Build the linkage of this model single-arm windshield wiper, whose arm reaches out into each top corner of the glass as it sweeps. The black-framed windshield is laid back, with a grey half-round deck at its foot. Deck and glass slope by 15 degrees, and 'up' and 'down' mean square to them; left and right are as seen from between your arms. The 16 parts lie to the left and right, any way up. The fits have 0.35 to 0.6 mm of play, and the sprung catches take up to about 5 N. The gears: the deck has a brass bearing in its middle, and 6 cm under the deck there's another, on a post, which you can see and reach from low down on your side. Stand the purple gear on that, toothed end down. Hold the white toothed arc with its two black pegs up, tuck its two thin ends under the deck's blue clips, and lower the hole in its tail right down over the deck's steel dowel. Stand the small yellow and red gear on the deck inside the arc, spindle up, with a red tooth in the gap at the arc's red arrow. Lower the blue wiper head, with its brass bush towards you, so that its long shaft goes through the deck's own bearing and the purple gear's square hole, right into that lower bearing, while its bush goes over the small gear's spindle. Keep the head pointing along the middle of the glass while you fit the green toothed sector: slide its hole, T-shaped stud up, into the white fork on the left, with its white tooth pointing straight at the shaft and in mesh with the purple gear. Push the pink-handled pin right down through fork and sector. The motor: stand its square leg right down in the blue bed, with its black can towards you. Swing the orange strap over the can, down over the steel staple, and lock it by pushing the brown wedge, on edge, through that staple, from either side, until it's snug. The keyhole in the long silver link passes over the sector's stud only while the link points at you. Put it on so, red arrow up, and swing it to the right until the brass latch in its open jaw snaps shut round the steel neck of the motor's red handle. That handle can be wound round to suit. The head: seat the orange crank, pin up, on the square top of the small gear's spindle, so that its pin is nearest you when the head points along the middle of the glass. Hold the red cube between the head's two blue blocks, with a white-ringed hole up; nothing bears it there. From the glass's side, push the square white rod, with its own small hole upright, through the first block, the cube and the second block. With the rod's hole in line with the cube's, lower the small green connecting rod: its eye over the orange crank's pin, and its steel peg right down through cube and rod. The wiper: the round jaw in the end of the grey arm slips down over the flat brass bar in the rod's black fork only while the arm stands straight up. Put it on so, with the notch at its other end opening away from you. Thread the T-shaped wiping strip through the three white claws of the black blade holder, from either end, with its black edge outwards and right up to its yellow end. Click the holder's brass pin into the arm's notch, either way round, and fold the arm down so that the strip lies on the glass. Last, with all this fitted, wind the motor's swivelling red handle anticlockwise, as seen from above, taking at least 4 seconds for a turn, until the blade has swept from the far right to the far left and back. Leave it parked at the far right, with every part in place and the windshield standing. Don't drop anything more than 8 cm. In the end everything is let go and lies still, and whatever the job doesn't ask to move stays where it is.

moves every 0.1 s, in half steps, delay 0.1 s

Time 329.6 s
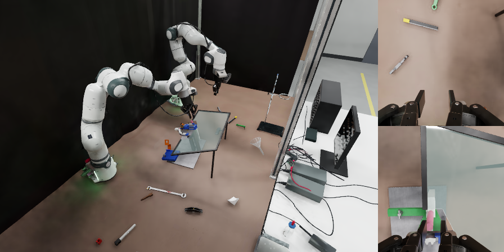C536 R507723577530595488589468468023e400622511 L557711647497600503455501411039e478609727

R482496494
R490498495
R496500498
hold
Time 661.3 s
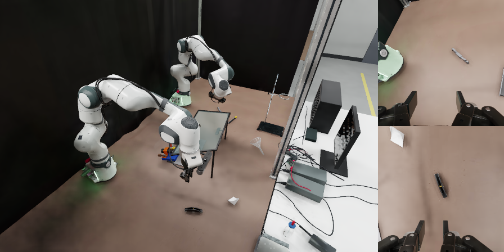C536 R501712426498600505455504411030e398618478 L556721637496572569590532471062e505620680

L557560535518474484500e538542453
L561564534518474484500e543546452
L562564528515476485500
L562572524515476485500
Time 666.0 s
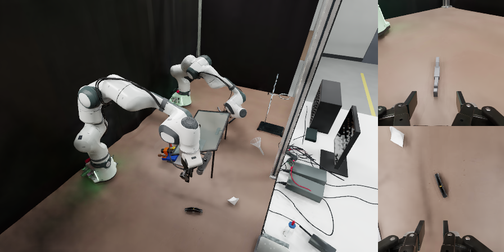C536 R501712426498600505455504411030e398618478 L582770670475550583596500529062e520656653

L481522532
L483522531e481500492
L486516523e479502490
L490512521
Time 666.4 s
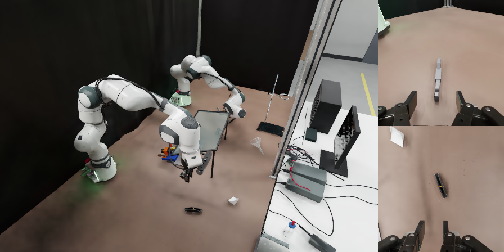C536 R501712426498600505455504411030e398618478 L580773674473550582595501531062e520656653

L492510521
L492510519
L490512523
L490512525
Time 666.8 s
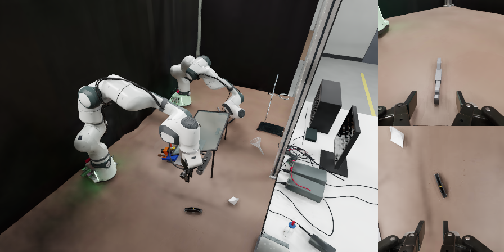C536 R501712426498600505455504411030e398618478 L579774675473550583595500530062e519657652

L490510523e477502490
L492508517e477502490
L495504514
L495502510
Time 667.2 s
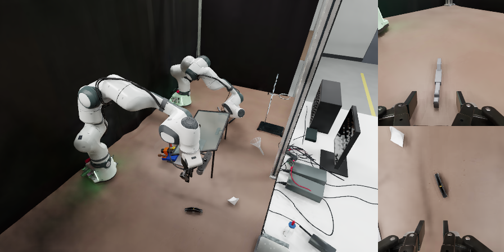C536 R501712426498600505455504411030e398618478 L579775677473550582595501531062e518657651

L495504510
L495504510
L495502510
L495502508
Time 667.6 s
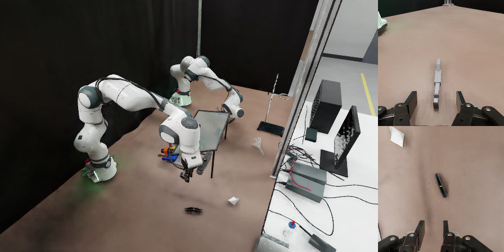C536 R501712426498600505455504411030e398618478 L578775678474550583595500530062e517657651

L498500504
hold
hold
hold
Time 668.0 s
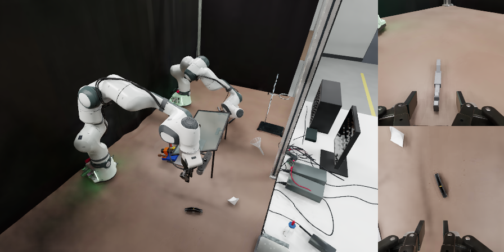C536 R501712426498600505455504411030e398618478 L578775679475550583596500529062e516657650

L500498498500500500460
L498498498500500500460
L498498498500500500460
L498498498500500500460
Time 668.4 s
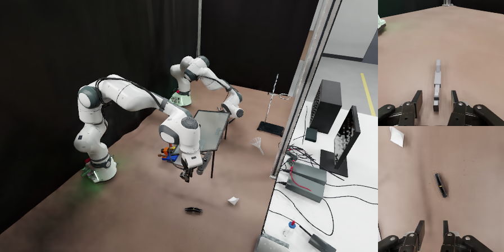C536 R501712426498600505455504411030e398618478 L578775679475550583596500529038e516657650

L500498498500500500470
L500498498500500500479
L500498498500500500491
L500498498500500500493
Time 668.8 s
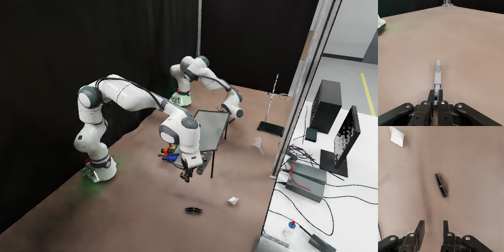C536 R501712426498600505455504411030e398618478 L578775679475550583596500529007e515657651

L500498498500500500493
L500498498500500500493
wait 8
L498468498
L496438498500502502493
L488404481493512507493
L479382466489522513493
L464376451482534518493
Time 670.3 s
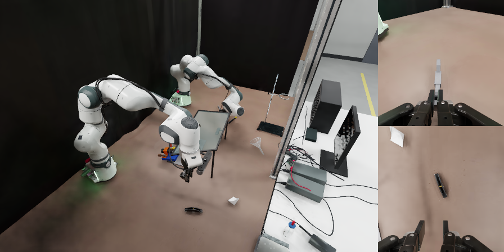C536 R501712426498600505455504411030e398618478 L578769676475551582596502528007e513653652

L451380445478540522493
L443388441476542524493
L443394441476544526493
L445400439478544526493
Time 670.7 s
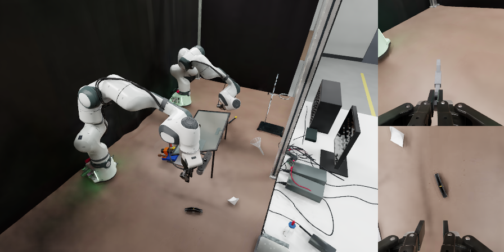C536 R501712426498600505455504411030e398618478 L572752664484559579599515509007e506638660

L448406435478544526493
L446410429478546524493
L447412423478546524493
L445412419478546524493
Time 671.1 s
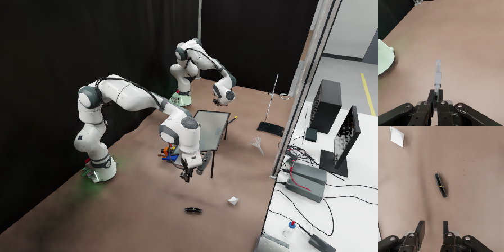C536 R501712426498600505455504411030e398618478 L563738651491567574595528485007e500626671

L446412415476546522493
L450410411476546522493
L452408405476546522493
L453408403478546520493
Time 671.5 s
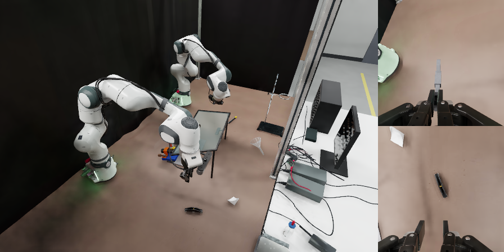C536 R501712426498600505455504411030e398618478 L553726637497576564584537461007e497619680

L453410399478544520493
L449414395478542520493
L446418391478542522493
L440420388478540524493
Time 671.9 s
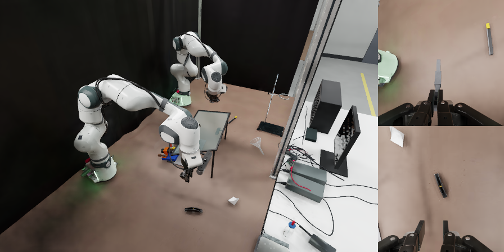C536 R501712426498600505455504411030e398618478 L545713622502584554568539438007e495617685

L438422388476540526493
L443430396478536524493
L450440407482534520493
L458448416484530519493
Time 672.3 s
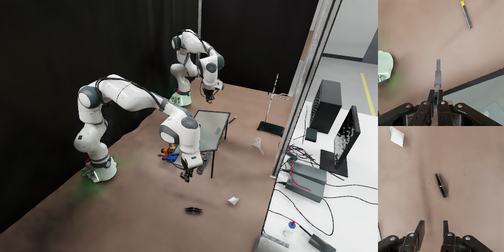C536 R501712426498600505455504411030e398618478 L536702606501590543548537421007e494616685

L459454418484528519493
L462460414486528519493
L466464414486526517493
L466468409486526517493
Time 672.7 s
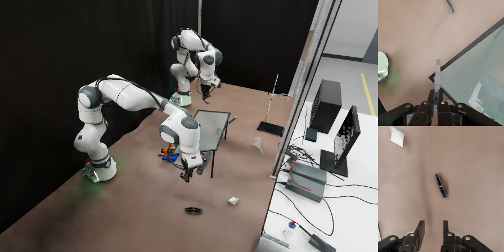C536 R501712426498600505455504411030e398618478 L528693596498594534532532411007e493617684

L467472405486528517493
L470476409489526515493
L470478407488528517493
L469480403486530517493e516546431
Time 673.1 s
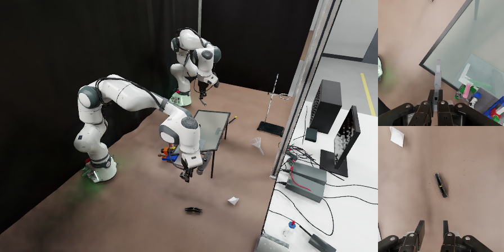C536 R501712426498600505455504411030e398618478 L522687585494596526516526405007e493619680

L474484411489526515493e520544436
L474488407486528517493
L473490403484530521493
L480494414486526519493
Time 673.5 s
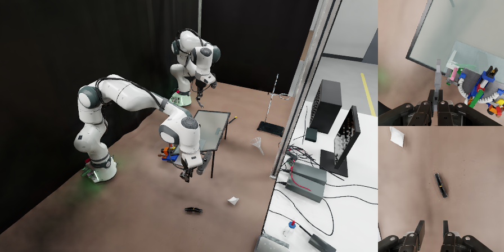C536 R501712426498600505455504411030e398618478 L516682573490598519500519402007e494623674

L478500410486528519493
L475506403484530521493
L480510414486526517493
L486522416489524515493
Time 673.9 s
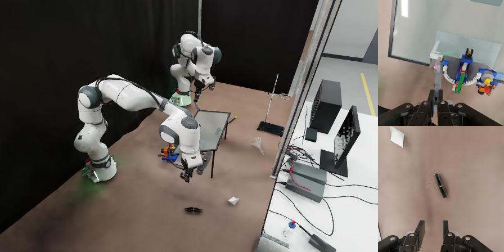C536 R501712426498600505455504411030e398618478 L512680562483598512484509402007e496628667

L491530423489522515493
L492532429489522515493
L497530444491516511493
L504532460495510510493
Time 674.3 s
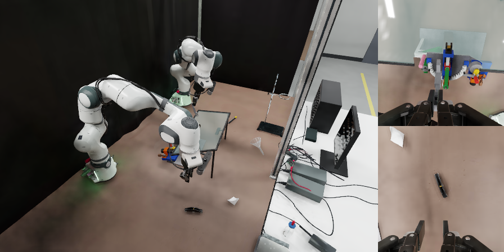C536 R501712426498600505455504411030e398618478 L509683553478597509472502404007e498635661

L507534472497506506493
L508534481
L508532483
L510532483
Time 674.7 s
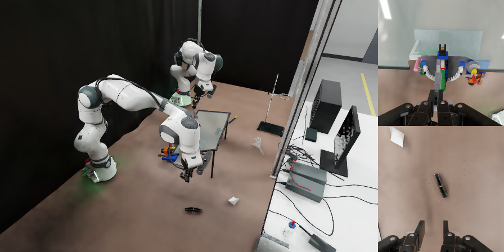C536 R501712426498600505455504411030e398618478 L509686551477597509469501405007e499638658

L510534483
L509538485
L509538485
L507532487
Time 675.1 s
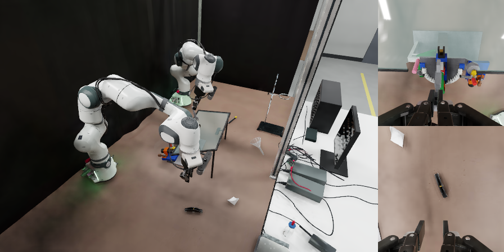C536 R501712426498600505455504411030e398618478 L510688550477597508468501405007e500639658

L507526489
L505522488
L505520488
L505520488
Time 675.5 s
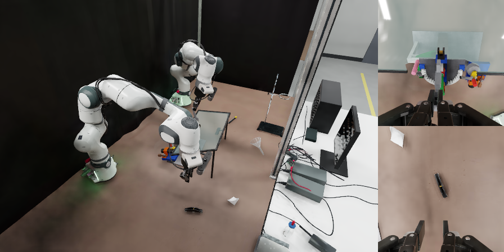C536 R501712426498600505455504411030e398618478 L510689550477597508468501405007e500639658

L505520490
L503518490
L501512494
L500506496
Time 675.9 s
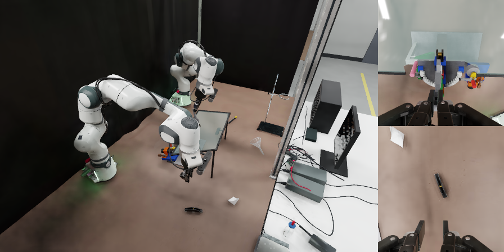C536 R501712426498600505455504411030e398618478 L511691549476597508469500405007e500639657

hold
L498494500
L498494500
L498494500
L500494500
L500494500
L500496500
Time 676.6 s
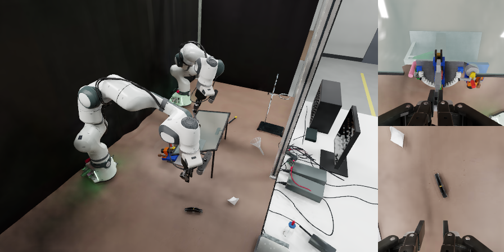C536 R501712426498600505455504411030e398618478 L511692548475597508469499405007e501640657

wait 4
L502506502
L502512502
L504514502
L504520502502502498493
L506524503
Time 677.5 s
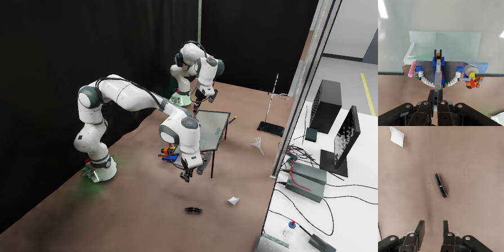C536 R501712426498600505455504411030e398618478 L511692548475597508468499405007e501640657

L506524501
L506522501
L506518499
L506514499
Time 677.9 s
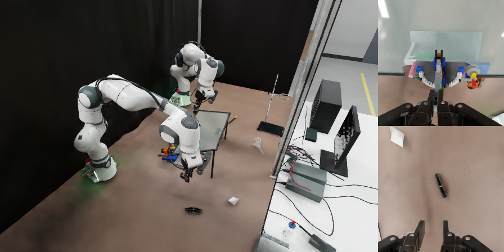C536 R501712426498600505455504411030e398618478 L511693548475596509468500405007e501640657

L506512499
L506512499
L506512499
L506510501
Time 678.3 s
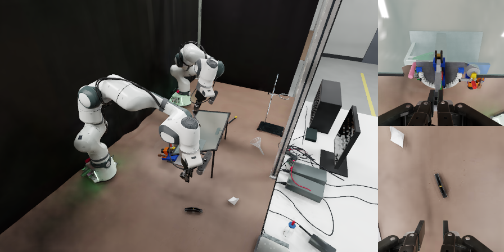C536 R501712426498600505455504411030e398618478 L511694548475596508468500405007e501640657

L504506500
L504502502
hold
hold
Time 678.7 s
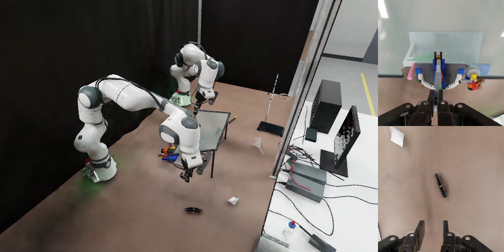C536 R501712426498600505455504411030e398618478 L511695548475596508468500405007e501640657

hold
hold
L504498502
L504498502
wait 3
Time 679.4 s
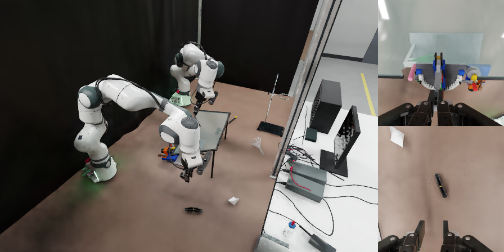C536 R501712426498600505455504411030e398618478 L512695548476597509468500405007e500640657

hold
L500498502500500498493
hold
hold
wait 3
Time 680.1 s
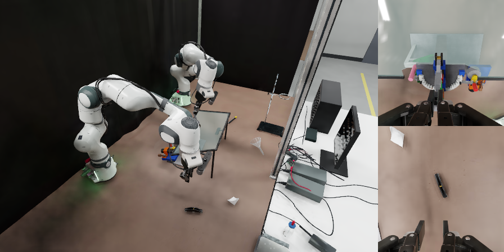C536 R501712426498600505455504411030e398618478 L512695548477597509467500406007e500640657

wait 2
L500504500
L500506500
L502508500
L502508500
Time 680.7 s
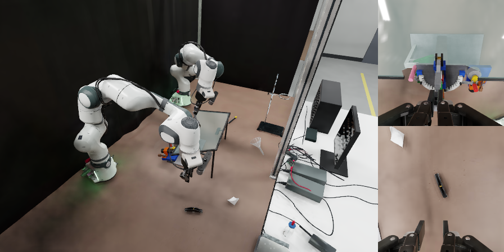C536 R501712426498600505455504411030e398618478 L512695548477597509468501405007e500640657

L502508500
L502508500
L502508500
L502508500
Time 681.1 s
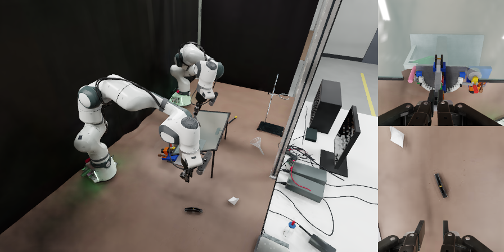C536 R501712426498600505455504411030e398618478 L512697548477597509468501405007e500640657

L500506500
hold
hold
hold
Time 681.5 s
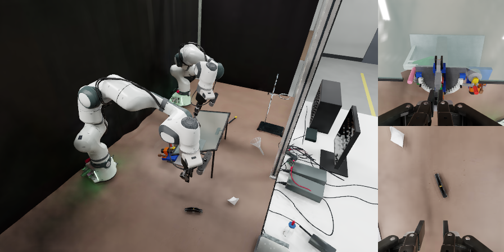C536 R501712426498600505455504411030e398618478 L512698548477597509468501405007e500640657

hold
L500504500
L502510500
L504514498
L504516498
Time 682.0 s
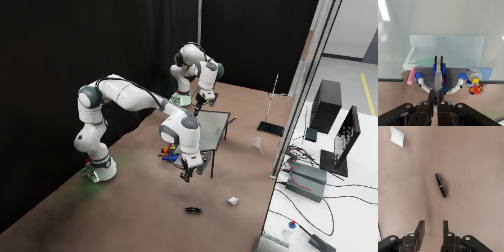C536 R501712426498600505455504411030e398618478 L513698548477597508468501405007e500640657

L504516500
L504516500
L502512500
L502510500
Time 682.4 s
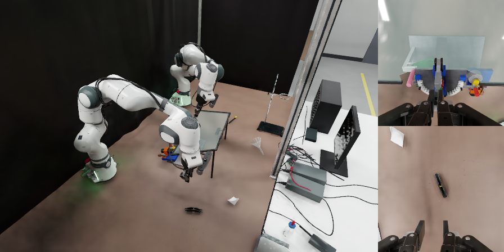C536 R501712426498600505455504411030e398618478 L513700548477597508468500405007e500639657

L502510500
L502510500
L502510500
L502510500
L502510500
L502510500
L500504500500500500526
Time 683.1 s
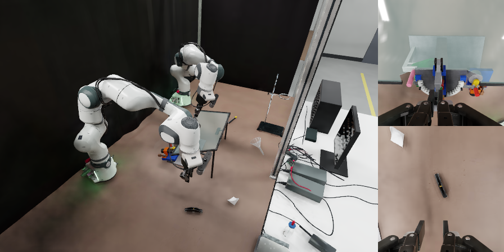C536 R501712426498600505455504411030e398618478 L513700548477597508468500405007e500639657

L500500500500500500526
L504482498500500500526
L508462497500500500515
L515430493
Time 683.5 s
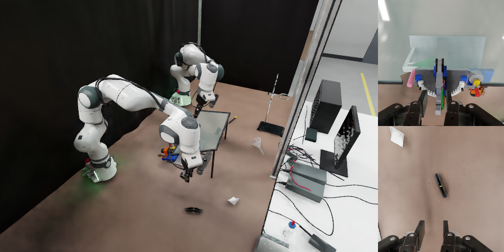C536 R501712426498600505455504411030e398618478 L513700548477597508468501405032e500639657

L521402490
L519420486
L516454479
L506490474e521560464
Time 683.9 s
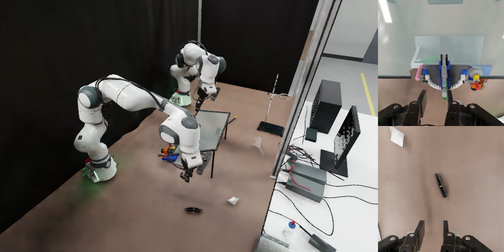C536 R501712426498600505455504411030e398618478 L516688550478597509466501406033e502642656

L498506478500494502500
L496508482500494502500e512536479
L499500488500494502500
L501494492500494502500
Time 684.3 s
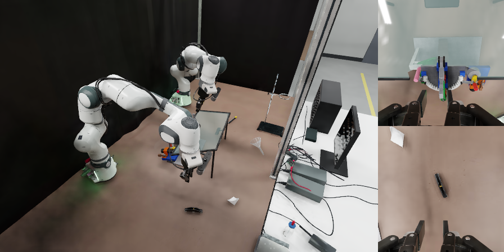C536 R501712426498600505455504411030e398618478 L516689548478597509465501406033e504646653

L501488490
L499482488
L499476486492498499500e500506496
L497472488492500497500
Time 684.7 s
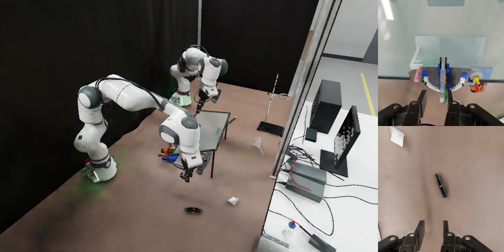C536 R501712426498600505455504411030e398618478 L517691548476597511468503405033e505649652

L493474493
L490482495
L492492499
L496498502
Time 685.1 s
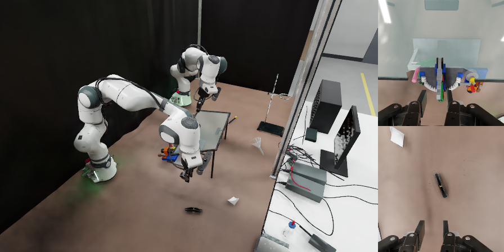C536 R501712426498600505455504411030e398618478 L516688547478597508468500405033e505649651

L500500504
L502502504
L502502504
L500502504
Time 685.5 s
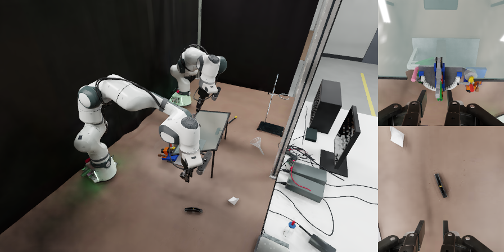C536 R501712426498600505455504411030e398618478 L516687546478597507468500405033e504649651

L498502504
L500502504
hold
hold
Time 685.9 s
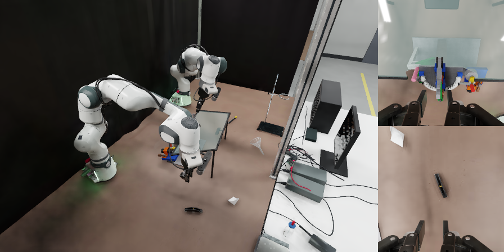C536 R501712426498600505455504411030e398618478 L516688547478597508468501405033e504649651

L500496502
L500496500
hold
hold
